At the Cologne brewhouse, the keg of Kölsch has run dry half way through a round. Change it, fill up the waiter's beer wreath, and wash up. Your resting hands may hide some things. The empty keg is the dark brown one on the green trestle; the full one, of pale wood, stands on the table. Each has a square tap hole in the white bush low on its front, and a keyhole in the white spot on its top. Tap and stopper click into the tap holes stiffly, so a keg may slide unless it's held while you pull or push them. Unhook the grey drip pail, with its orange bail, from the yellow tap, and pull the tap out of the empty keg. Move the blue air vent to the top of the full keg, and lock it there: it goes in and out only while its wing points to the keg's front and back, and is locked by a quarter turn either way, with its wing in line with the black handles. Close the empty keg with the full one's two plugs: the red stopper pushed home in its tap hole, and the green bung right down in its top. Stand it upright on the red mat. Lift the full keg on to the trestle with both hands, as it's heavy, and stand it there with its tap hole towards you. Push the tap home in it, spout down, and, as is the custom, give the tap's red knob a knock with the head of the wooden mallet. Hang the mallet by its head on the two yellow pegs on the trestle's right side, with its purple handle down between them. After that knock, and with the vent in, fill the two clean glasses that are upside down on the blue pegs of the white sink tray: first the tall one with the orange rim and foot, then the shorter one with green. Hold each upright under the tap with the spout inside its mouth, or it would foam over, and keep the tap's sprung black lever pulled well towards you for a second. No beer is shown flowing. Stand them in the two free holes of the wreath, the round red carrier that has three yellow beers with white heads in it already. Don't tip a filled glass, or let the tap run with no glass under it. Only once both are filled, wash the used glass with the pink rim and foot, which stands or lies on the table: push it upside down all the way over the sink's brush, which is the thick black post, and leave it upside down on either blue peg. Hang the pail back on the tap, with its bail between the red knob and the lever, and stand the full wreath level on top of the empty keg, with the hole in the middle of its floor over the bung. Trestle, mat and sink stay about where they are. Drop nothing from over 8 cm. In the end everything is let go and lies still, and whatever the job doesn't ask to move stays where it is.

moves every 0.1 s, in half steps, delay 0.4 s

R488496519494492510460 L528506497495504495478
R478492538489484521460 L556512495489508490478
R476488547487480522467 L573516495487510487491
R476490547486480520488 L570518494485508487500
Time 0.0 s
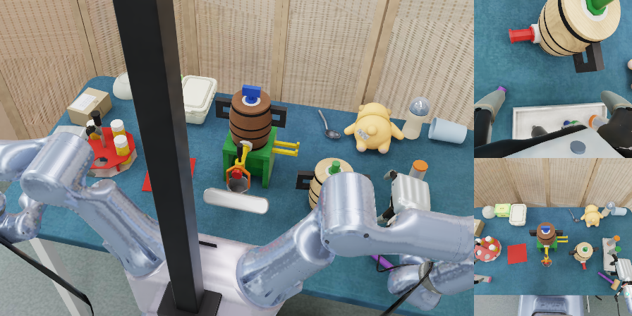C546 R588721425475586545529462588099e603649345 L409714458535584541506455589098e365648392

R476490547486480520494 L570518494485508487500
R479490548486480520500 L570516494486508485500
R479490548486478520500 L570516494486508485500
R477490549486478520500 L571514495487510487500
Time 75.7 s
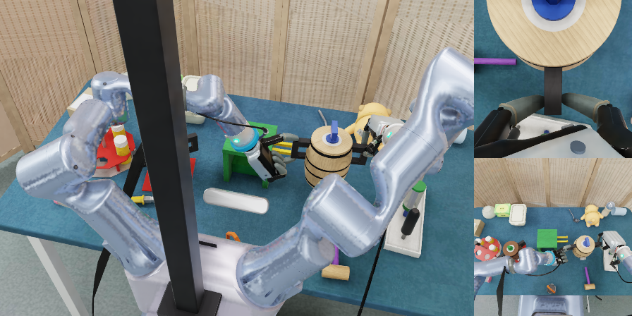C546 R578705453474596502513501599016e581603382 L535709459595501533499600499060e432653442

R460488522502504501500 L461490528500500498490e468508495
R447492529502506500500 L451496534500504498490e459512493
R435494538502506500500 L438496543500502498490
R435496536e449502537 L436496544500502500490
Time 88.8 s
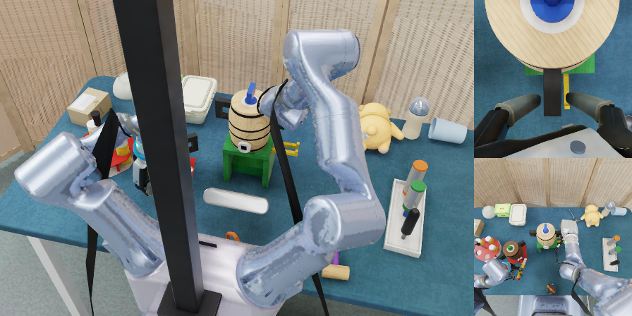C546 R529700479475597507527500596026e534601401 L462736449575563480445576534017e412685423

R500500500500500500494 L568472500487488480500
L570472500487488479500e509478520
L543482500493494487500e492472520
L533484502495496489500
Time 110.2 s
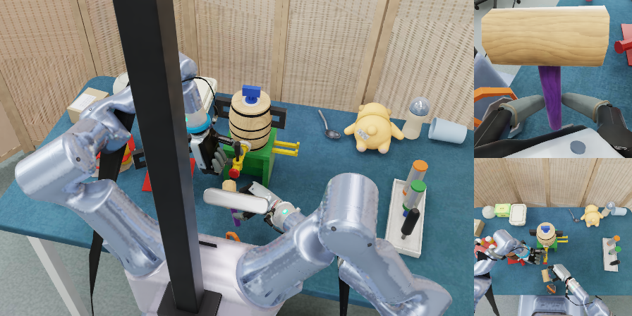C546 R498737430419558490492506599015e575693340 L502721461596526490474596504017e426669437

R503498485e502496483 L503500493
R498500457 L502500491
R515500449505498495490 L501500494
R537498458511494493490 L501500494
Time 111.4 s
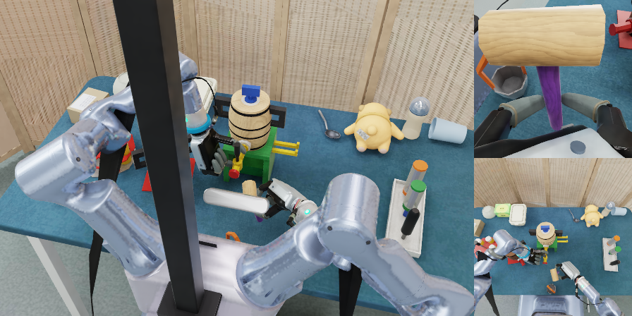C546 R513736430425565493489497599015e582686335 L502720460596526489474596503037e426669437

R561496541497508495490 L470490505
R558494544497510495490 L489496505
R559496548496510493490
R555496549496510493490
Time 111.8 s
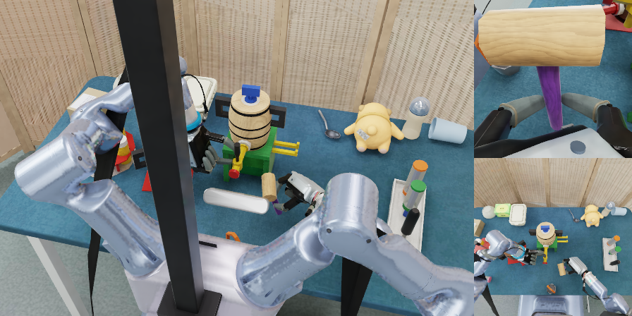C546 R525734435426568496493498600015e587681337 L495719461596527489474596504038e421669436

R552498553494510493490
R546498557494512493490
R543500560496512491490
R539502561496510491490
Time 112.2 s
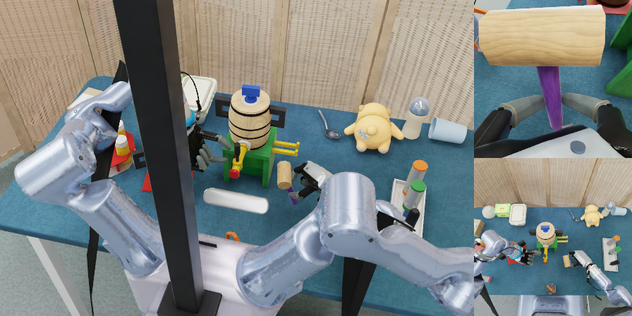C546 R535733444428570499499501600015e592676344 L493718461596527490474596504038e419669436

R536504563493510489490e507468574
R531506562493510489490e502466578
R522510558497508486490
R518512549497506488490
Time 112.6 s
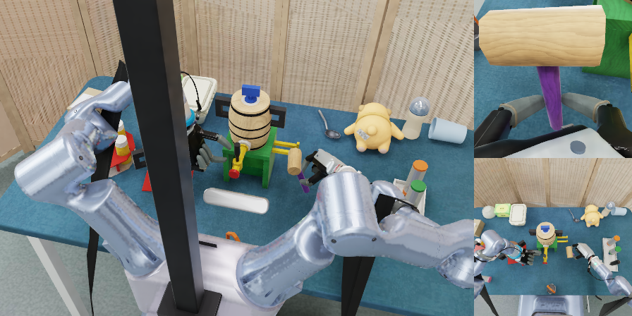C546 R543733455431573501507504600015e595672355 L493718461596526490474596504038e419669436

R510510541498504490490
R506506523499502494490
R503504520499502496490
R505508519499504494490
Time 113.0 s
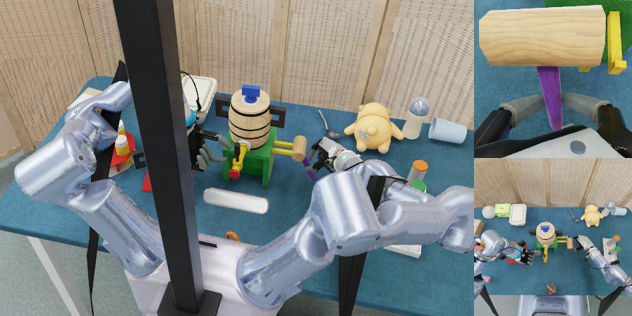C546 R548735466436577503513507599015e595667368 L493718461596526490474596504038e419669436

R501506520499502494490
R500506516
R504506516499502496490
R503506514
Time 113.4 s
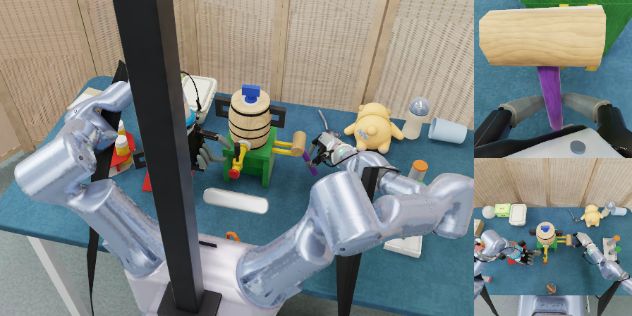C546 R549736472439579503515508599015e593666374 L493718461596526490474596504038e419669436

R501506514499502496490
R503506512e492492520
R502502508
R505500503
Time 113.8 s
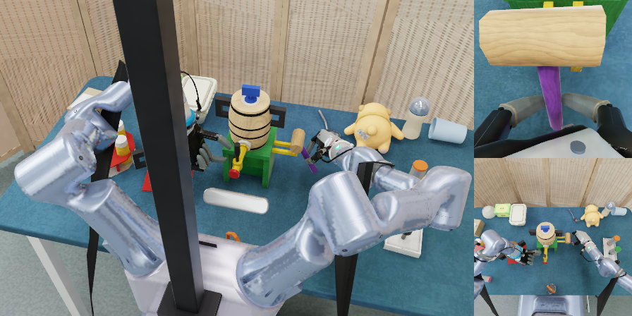C546 R549737476442581503517508598015e591666379 L493718461596526490474596504038e419669436

R507498503
R507500503
R507500503
R506500501
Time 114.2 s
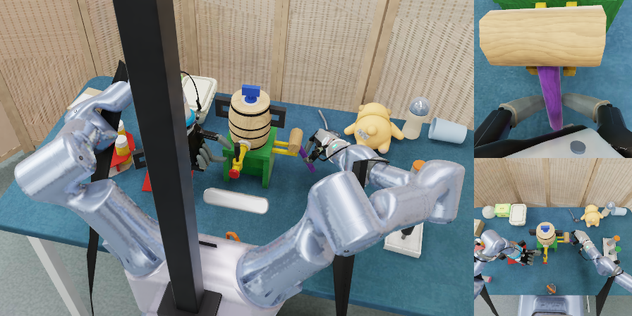C546 R548738477442582503518509598015e590665381 L493718461596526490474596504038e419669436

hold
hold
hold
hold
R492502502 L502472508503510503514
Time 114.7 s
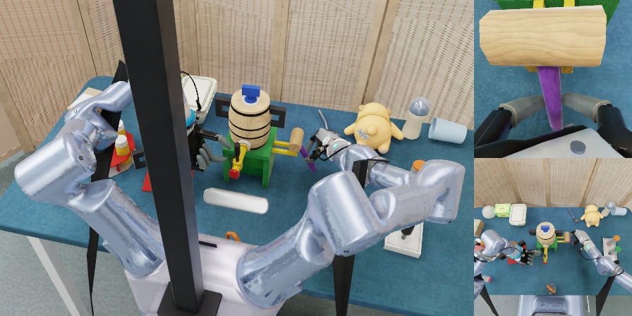C546 R549738477443582503518508598015e590665382 L493718461596526490474596504038e419668437

R484504504498500499490 L504444518505520505514
R479506505 L509430522507522504509
R478510503 L511430514509522504505
R478516501 L514428505511522502500
R478516501 L513436501511520502500
R482514500 L516440488510520500500
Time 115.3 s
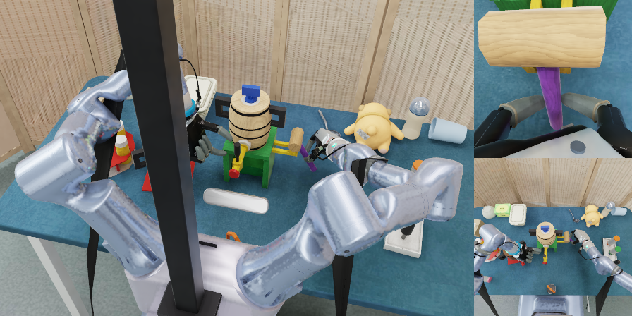C546 R548738478444583503519509598015e590665382 L493711464594529482473596508048e422662439

R494512501 L523438476511522495500
R498512500 L525446476511522495500
R498506500 L532456470509518494500e505468503
R500504498 L540460462506518492500e507472503
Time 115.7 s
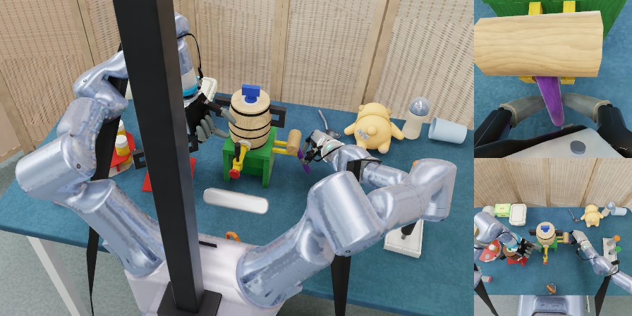C546 R546741478444583503518509598015e588667384 L495698465590532470473594519049e426652443

R500504498 L530474470505514495500
R500506498498500500522 L530484472503510495500
R500506498498500500522 L540488468501510494500
R501504498498500500517 L554488460498512492500
